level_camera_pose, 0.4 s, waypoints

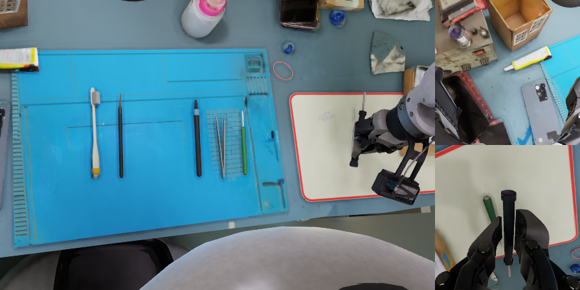R 542 787 157, -4 98 -17, -97 0 24, 14. L -158 633 205, 19 58 79, 97 1 -23, 121. Camera 852, 32 93 17, 95 -33 0
R635697289496598483403500524014 L461658301519558579597501477121

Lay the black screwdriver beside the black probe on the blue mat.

R599697287498598483401500512008
